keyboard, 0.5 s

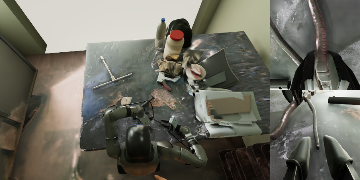R 170 1015 295, -85 27 45, 48 5 88, 19. L 34 1012 312, 15 99 -5, -80 10 -59, 16. Camera 1045, -1 88 48, 100 1 0

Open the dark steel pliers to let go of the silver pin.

R> d18 r15 s15 i2 x1 L> d5 f14 s8 i1 l1 x16
